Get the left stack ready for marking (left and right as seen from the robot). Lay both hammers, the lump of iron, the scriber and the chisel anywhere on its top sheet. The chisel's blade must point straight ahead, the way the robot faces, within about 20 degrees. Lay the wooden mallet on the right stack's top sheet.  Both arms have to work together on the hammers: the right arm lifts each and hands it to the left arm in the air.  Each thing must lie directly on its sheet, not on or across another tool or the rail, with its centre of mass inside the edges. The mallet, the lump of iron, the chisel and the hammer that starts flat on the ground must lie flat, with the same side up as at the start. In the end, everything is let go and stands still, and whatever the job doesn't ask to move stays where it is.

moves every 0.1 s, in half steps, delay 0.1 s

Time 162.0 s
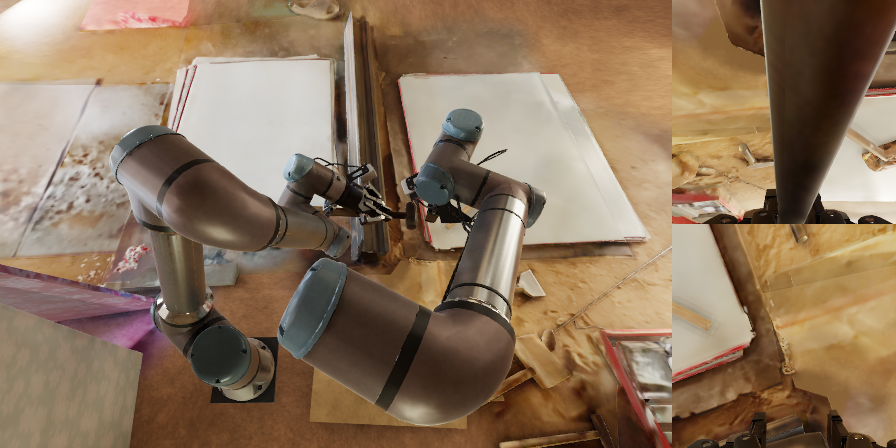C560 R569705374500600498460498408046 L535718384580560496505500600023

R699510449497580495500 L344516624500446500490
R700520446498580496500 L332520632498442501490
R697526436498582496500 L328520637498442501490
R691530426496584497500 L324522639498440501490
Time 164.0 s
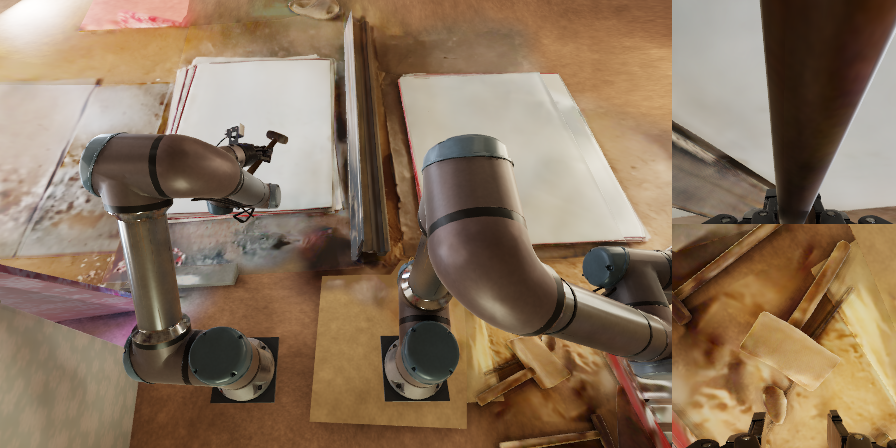C560 R650721301492599492418498557046 L435736465533561572409500542023

R556552309496584502500 L330582629501444502490
R556558309497584504500 L335592624500446500490
R554572312497582504500 L351602611498450501490
R553582315497580504500 L366608599500456500490
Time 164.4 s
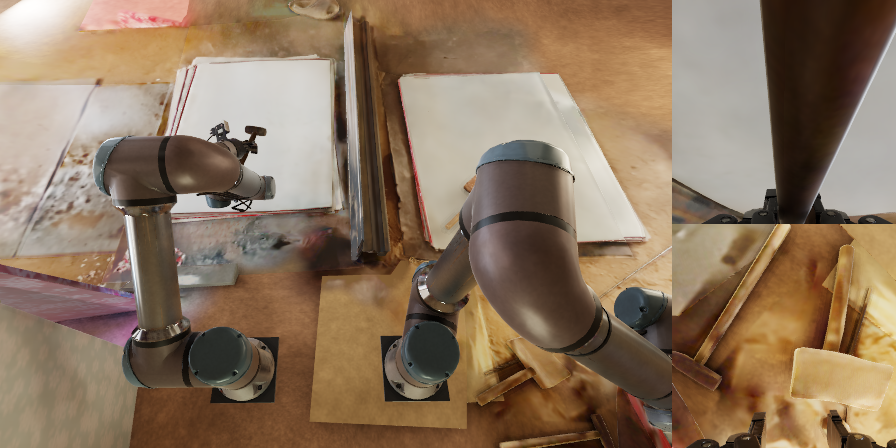C560 R657727278489599494443498582046 L415745481515561578402500520023

R548602328497576504500 L390616579500464500490
R546618341497570504500 L412620564500470500490
R537634371497558504500 L437612544500478500490
R528644398499544503500 L457598529500486500490
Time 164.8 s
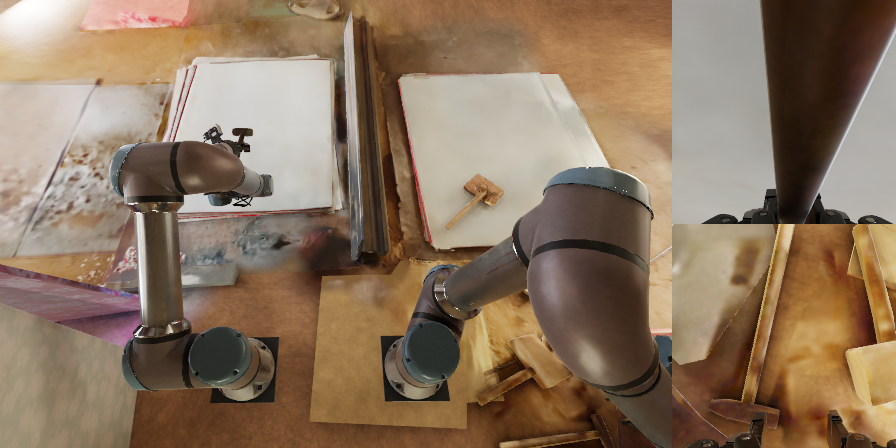C560 R664740255485599497475499597046 L400760492502561579400500502023

R519628432499530503500 L474578516500490500490
R510608459501518502500 L484562508
R507574478501510502500 L491542505
R503546489 L495528503
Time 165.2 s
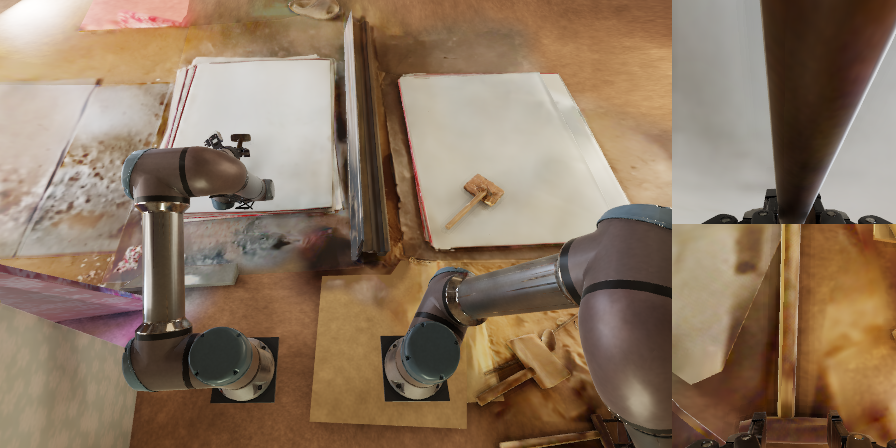C560 R666755247484599499486499599046 L397769494499561579400500499023

R502526495 L496516502500500500523
R501514497 L497508499500500500523
R502508499 L497504499500500500523
R500504500 L497500499500500500523
